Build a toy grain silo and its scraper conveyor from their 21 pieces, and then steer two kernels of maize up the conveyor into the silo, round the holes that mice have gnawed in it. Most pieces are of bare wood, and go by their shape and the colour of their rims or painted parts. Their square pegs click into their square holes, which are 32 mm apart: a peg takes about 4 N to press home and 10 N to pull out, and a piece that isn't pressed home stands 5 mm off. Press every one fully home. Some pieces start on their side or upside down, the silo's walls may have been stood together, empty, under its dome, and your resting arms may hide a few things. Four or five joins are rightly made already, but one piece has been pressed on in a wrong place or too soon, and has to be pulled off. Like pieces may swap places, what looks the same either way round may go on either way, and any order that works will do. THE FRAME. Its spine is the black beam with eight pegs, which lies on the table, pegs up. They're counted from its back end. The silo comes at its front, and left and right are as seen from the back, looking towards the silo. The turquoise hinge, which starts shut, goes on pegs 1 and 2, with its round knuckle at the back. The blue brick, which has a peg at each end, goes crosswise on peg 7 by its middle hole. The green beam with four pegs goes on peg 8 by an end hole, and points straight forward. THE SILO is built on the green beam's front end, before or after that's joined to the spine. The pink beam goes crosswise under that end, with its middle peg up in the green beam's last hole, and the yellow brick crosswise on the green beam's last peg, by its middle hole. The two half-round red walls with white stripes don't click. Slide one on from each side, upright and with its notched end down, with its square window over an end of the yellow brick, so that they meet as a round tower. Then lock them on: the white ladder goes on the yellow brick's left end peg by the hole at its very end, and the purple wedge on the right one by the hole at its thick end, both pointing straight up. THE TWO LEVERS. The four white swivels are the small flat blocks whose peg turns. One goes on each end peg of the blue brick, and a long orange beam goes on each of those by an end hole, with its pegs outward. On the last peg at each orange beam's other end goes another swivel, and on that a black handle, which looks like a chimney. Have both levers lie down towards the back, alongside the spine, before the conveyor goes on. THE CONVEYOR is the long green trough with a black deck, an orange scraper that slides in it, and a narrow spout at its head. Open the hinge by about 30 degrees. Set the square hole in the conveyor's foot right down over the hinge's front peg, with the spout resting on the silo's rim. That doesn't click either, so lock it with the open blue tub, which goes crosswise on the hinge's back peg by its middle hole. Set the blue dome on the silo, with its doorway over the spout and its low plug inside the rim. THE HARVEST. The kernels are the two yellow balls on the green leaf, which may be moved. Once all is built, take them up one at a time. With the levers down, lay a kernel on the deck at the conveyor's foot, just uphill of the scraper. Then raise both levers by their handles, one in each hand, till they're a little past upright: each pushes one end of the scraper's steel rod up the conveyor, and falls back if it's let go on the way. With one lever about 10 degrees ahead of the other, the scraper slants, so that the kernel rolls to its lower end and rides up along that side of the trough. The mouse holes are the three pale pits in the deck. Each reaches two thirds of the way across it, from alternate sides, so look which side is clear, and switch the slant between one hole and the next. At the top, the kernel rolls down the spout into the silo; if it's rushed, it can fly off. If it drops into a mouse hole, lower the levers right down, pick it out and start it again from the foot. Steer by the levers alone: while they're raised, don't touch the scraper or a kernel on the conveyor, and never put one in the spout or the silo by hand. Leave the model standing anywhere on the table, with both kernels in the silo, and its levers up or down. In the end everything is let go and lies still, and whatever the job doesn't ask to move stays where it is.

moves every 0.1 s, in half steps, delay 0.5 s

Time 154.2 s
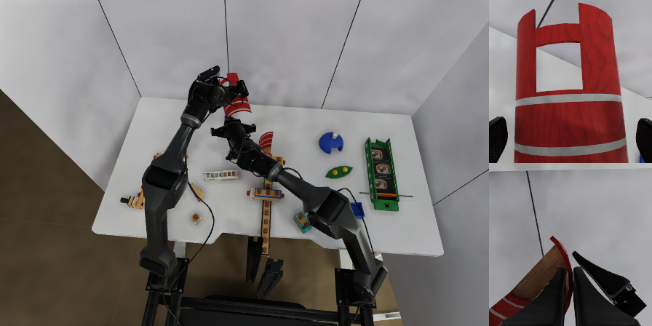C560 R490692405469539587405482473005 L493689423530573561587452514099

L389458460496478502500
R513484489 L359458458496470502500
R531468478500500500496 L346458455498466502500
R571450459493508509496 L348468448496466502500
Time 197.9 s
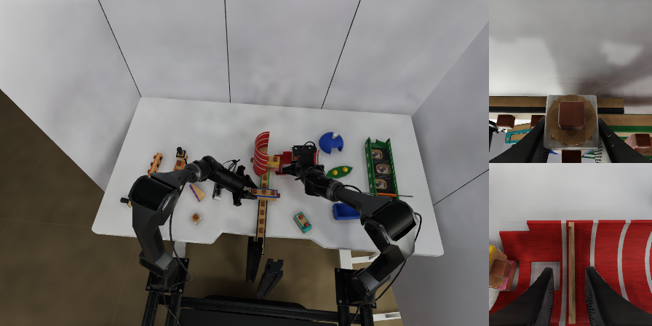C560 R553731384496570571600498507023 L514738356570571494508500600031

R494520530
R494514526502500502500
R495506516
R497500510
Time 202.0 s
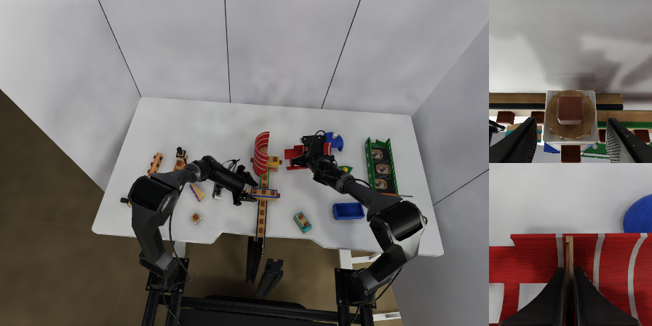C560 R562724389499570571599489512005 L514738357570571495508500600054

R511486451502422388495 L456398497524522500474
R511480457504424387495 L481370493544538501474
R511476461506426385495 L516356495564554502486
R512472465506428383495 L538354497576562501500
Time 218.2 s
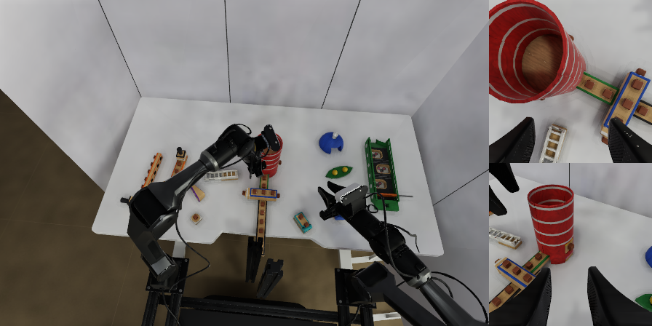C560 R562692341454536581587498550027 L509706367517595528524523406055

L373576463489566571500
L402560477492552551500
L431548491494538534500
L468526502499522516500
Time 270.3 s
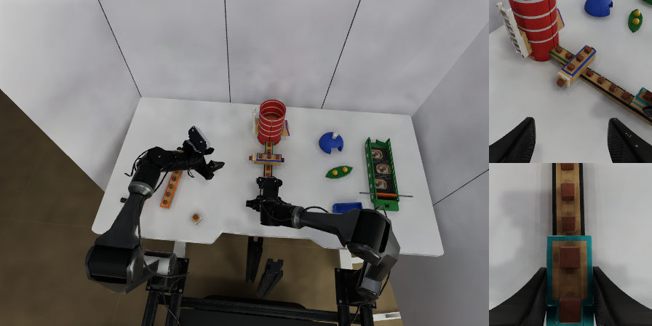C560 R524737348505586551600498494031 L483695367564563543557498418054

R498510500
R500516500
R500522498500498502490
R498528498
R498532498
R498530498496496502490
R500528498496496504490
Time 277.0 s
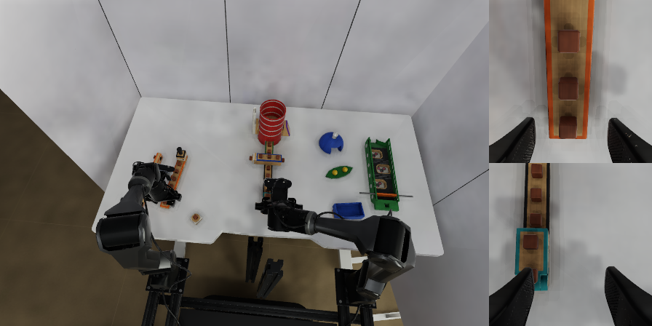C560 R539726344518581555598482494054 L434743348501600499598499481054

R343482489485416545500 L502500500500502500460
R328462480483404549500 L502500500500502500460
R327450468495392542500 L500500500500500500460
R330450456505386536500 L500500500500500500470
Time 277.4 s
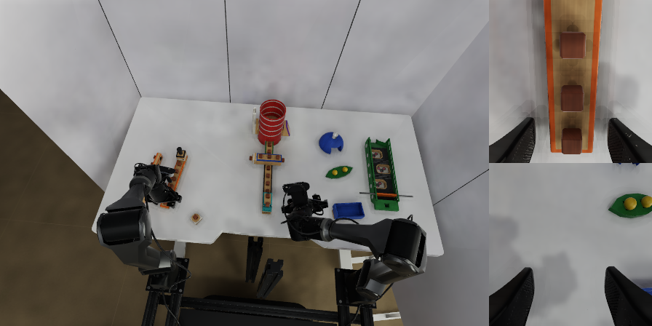C560 R557730348525568569591459507054 L434745348500600499598499481054

R335460435518384533500 L500500500500500500470
R340464421528384534500 L500500500500500500470
R365458405529402546500
R392452395528416554500
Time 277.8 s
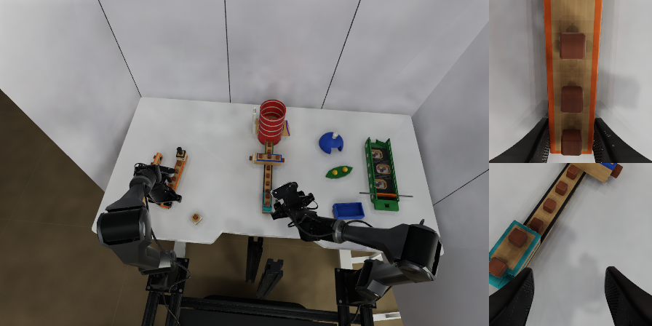C560 R530724345467572561579486560054 L434745348500600500598499481031

R450450419506458552500 L500478500
R494452444487488543500 L500458498
R510472471484502525500 L524428496500478498490
R509482487489504515500 L548404495502458498490
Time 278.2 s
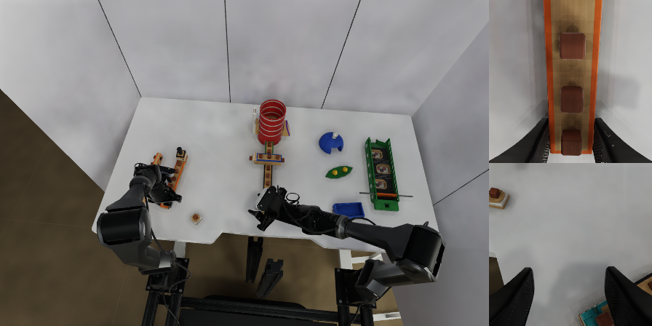C560 R506718332423554534533488594054 L434745348500600500598499481031

R502492496494502506500 L573418487504430498490
R502496498 L587440476504414498490
L590464464502404498490
L585476458502402498490
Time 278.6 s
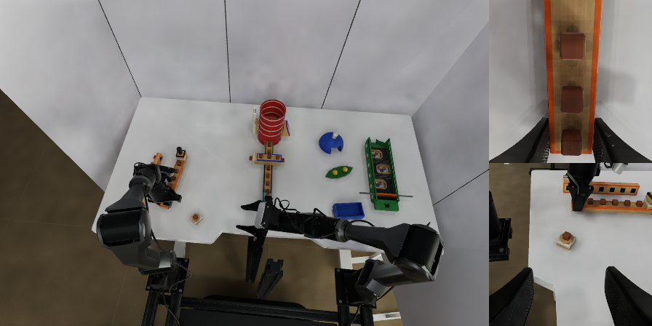C560 R503712324411539524524495597054 L434742348501600499598499482031

L577490451502404498490
L570500445500406498490
L551512454500424500490
L536522467502442500490
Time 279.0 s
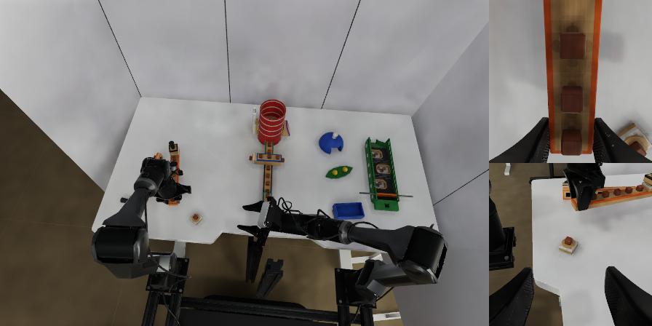C560 R503711324411537525526497597054 L447732345501600500597499523031

L519522483504468500490
L514520495506488498490
L508510501
L504502504
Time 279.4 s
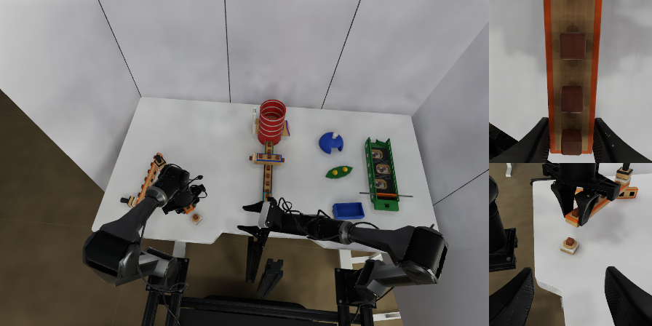C560 R503711324410537524525498597054 L459732337500600499574501567031

L502498504
L502498502
hold
hold
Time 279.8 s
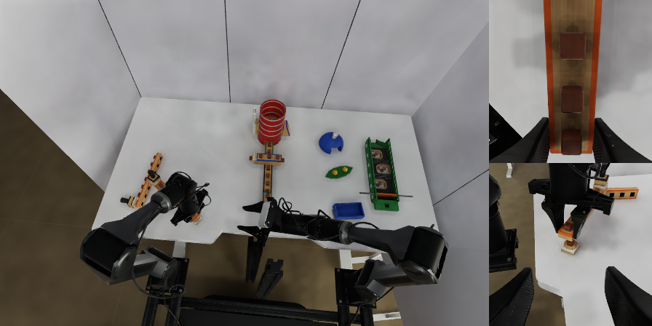C560 R503711324410537524525498597055 L461736334500600500565500576031

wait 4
L502506502
L502512502
L502516502
L500516500
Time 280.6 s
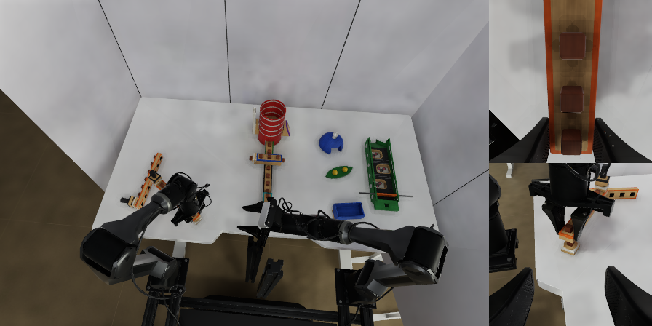C560 R503711324410537524525498597055 L462736334500600500565500576031

L500516498
L500516498
L500512498
L500508498
L500506498
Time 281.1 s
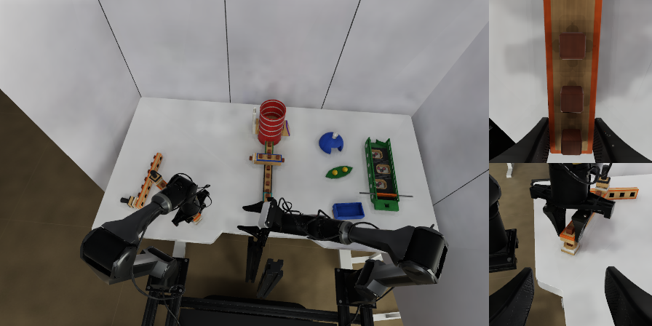C560 R503711324410537524525498597055 L462738335501600502566498576031

L498506498
L498504498
hold
hold
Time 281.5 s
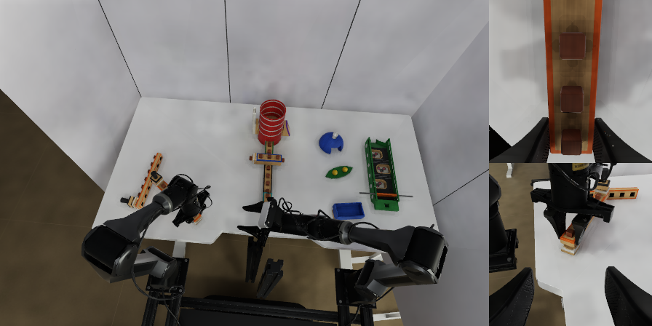C560 R503711324410537524525498597055 L462739335501600502566498576031

hold
L500508500
L500516500
L500520500
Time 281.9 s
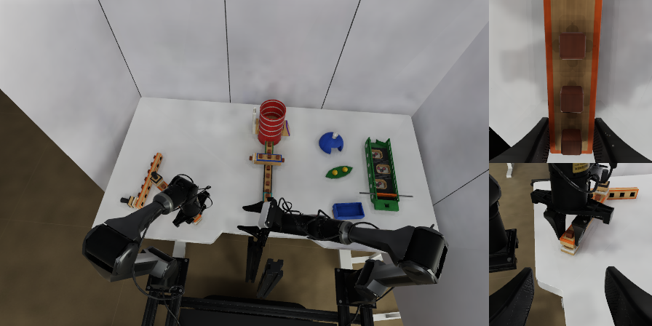C560 R503711324410537524525498597055 L462740335500600501565499576031

L500524500
L500520500
L500516500
L500514500
L500512500
L500502500
L500494500
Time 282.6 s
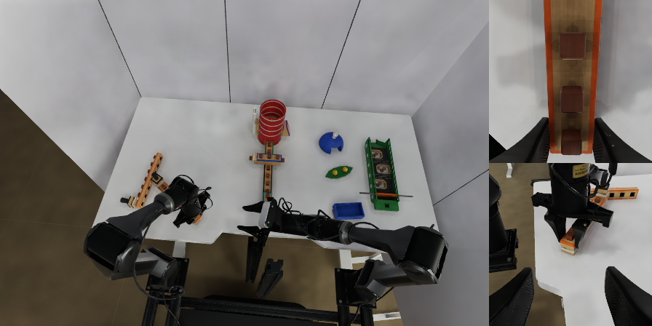C560 R503711324410537524525498597055 L462741335500600501565499576031

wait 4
R498480504510496499496 L500480498
R497460508522490498500 L500462498
R494440526556478494500 L519430507508524493490
R495430544583470488500 L539406515515546485490
R498440556605466483500 L561406518527578478490
R502448558615462480500 L577414515532596474490
R506462558617458478500 L585424510540606475490
R508474558616458474500 L589426510544608475490
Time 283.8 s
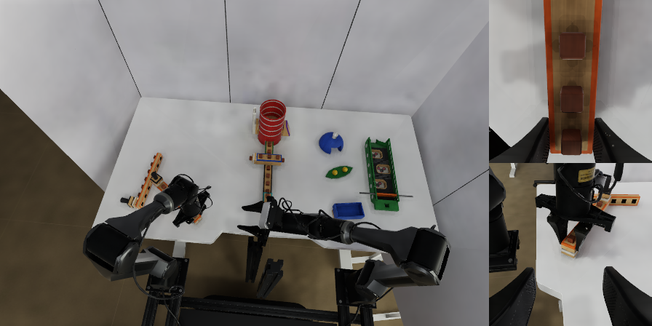C560 R503706324409534522519488597051 L462738335500600501566499575031

R510490557616456470500 L589424510550604476490
R512498559614456468500 L587422510554600476490
R508508562612456468500 L571430509549580479490
R504516562608458466500 L557440508541560483490
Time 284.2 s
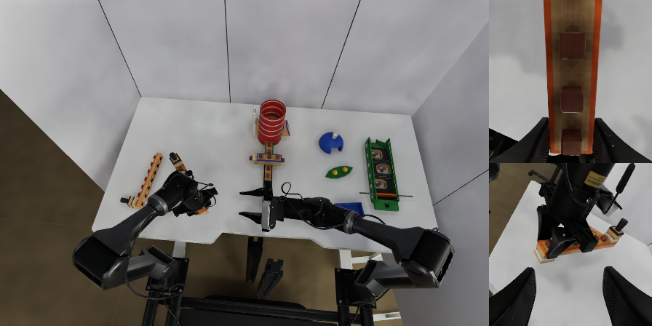C560 R504697335407530522493428569051 L473725337516598513594481528031

R488524553582468474500 L538456505527534486490
R473528544559476482500 L524466506517516489490
R476522528531488490500 L517472507511506489490
R485512517514494495500 L514474505509504489490
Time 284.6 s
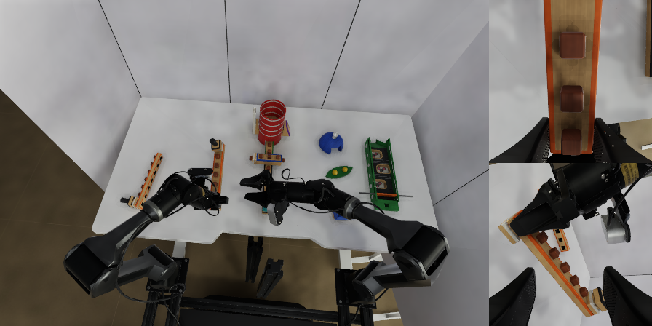C560 R506696345407533517468406508051 L483717338534592521592472473031

R493504511 L514474505507502489490
R495502508 L514476505507502489490
R495502508 L510480505505500492490
R495504508 L508486505504500496490
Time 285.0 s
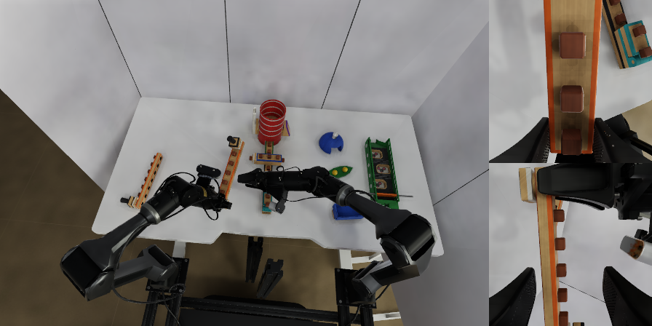C560 R503699351408537516460412474051 L485715338538590523588473462031

R496504506 L504492504
R498502504
hold
hold
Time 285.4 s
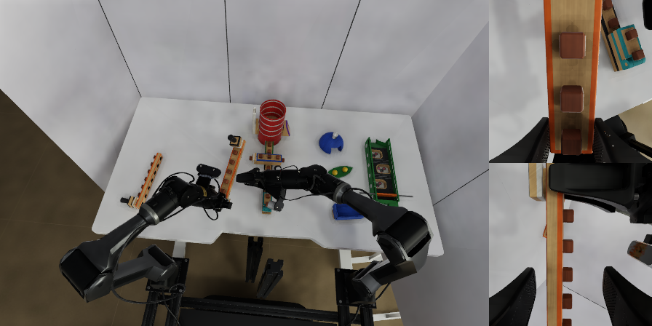C560 R503699351409537516460413473051 L487713338541588524587471460031

hold
hold
hold
R478510504
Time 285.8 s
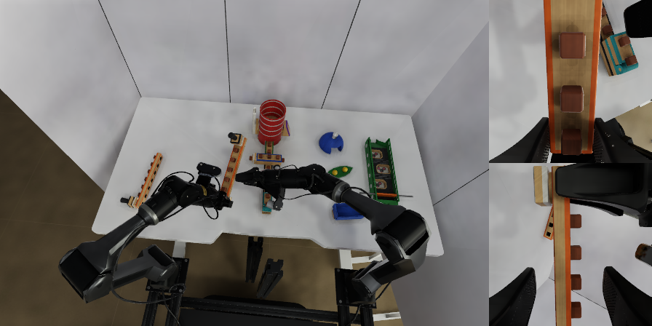C560 R503699352409537516460413473051 L487712339542587525587470460031

R458520507
R445524510
R443524512502500502500
R451520511
R459516509
R476508506
R488502505
R498498504500502502460
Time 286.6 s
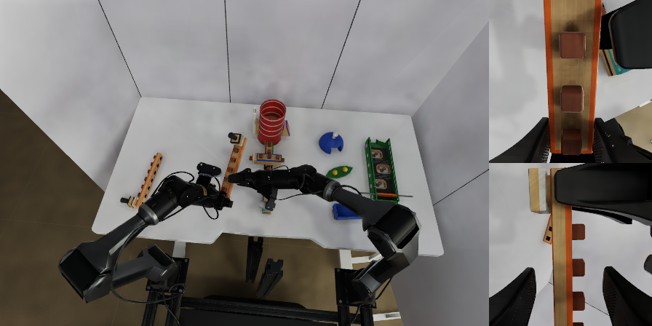C560 R495703353409538515460413473051 L487712339542587525587470460031

R500498502500502502460
R500498502500502500463
R500500502500500500474
R500500502500500500474
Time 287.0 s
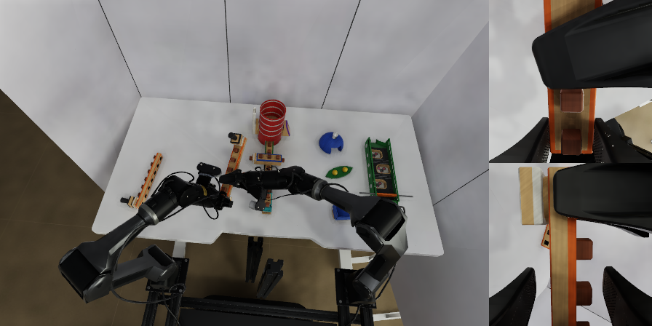C560 R490706353408537515460413472044 L487712339542587525587470460031

R502500502500502500474
hold
hold
hold
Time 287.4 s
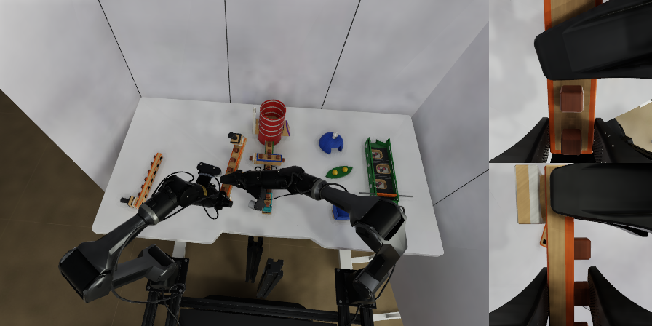C560 R490705354408537515461412472027 L487712339542587525587470460031

hold
L500502498500500500525
L500502498500500500525
L500502498500500500521
R500498496
R498496496
R498496496
R498496496
R498496496
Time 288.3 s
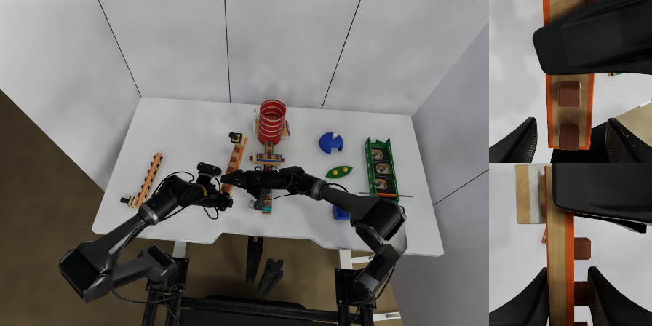C560 R490706354409537517459413473027 L488712339542587525587470460054

R498496496
R498496496 L489482493
R498496496 L481464487
R498496496 L473446482
R498496498 L467438480
R508488528494514504490 L475456486
R516480557486532507490 L483476489
R537466600473558512490 L494490494
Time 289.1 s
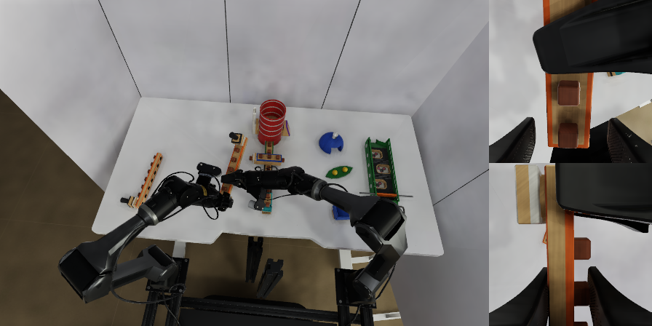C560 R490706354409537516459413473027 L487710338542587525586470460054

R555458632465578516490 L496494496
R587452656456596523490 L496494496
R610452663448606530490 L496494496
R631464649442610536490 L507484508488488495500
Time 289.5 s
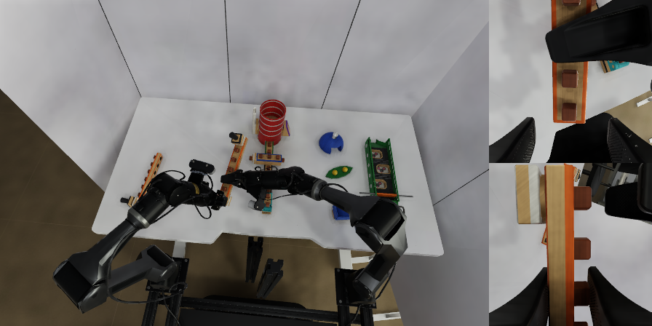C560 R490706355409536518460411476027 L484703336542587526587470460054

R644472632439610540490 L517474519477476490500
R639488599439598538490 L544480551452450477500
R607496563458574531490 L539496541457458481500
R612500550458576535490 L554508560444444476500
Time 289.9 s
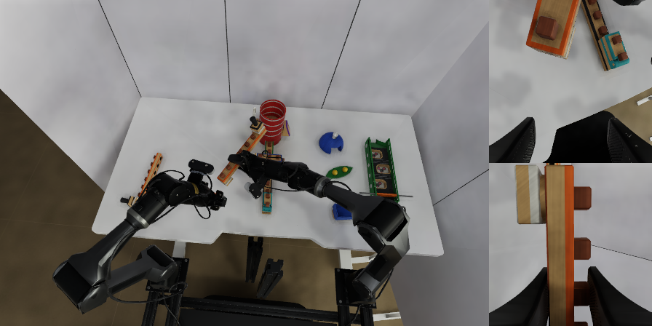C560 R502699378424535555471406520027 L483702336542587526587470460054

R623508542453586539490 L564524582432430475500
R641512532445598546490 L578532609420412468500
R645524512439604550490 L573552625412406468500
R640536490436604553490 L569564629410404468500
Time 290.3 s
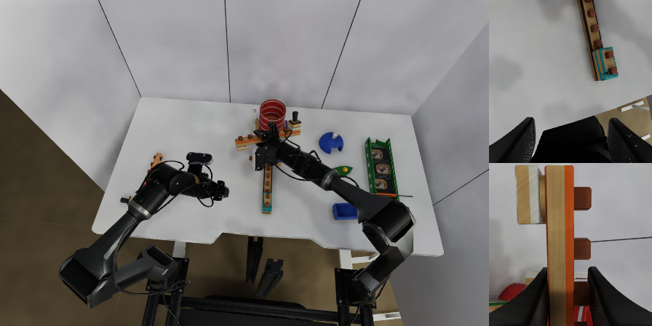C560 R519698392448543574504415553027 L487698342544587520589458483054

R624546465434602553490 L560580634410404468500
R611552448434602553490 L554594635410406468500
R591558427431600551490 L549608629414410472500
R578564414429600547490 L547618625418414474500
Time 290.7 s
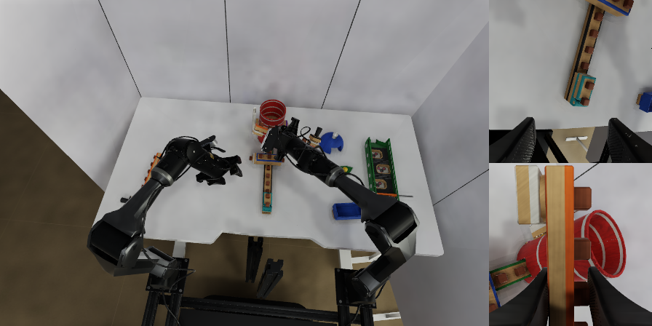C560 R539702396478559578555442560027 L499704361552585506574451546054

R558594416434588537490 L544602591438436480500
R543620423440576528490 L542584557459456487500
R516650445457548513490 L530548528479476491500
R499670460468526500490 L519522513490488495500
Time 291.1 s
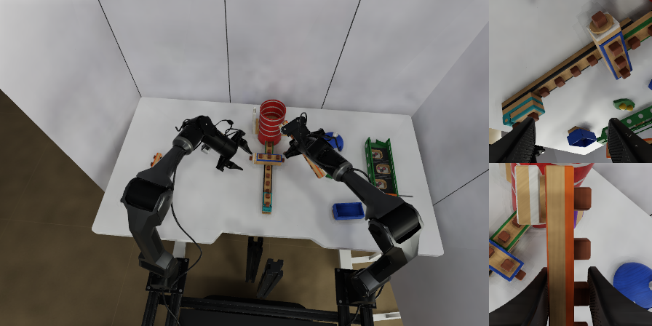C560 R553709389496579561590476537027 L507717380563578497538473589054

R474632478482510495490 L512508503496494498500
R455584489492504497490 L508504501
R458536497 L508506499
R468512502 L508506499
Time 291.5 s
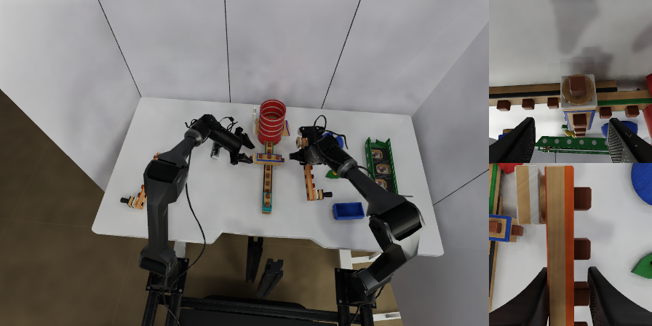C560 R559727377501595532600500497027 L512732392569572497507497600054

R486502505 L506506500
R498502504 L504506500
R508504501 L502504500
R510506501
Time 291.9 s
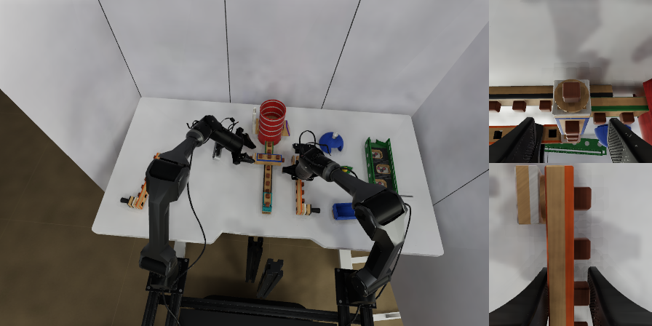C560 R553741374502597526600499494027 L513732393570572497506498600054

R508506501
R508504499
R506502500
R506500498
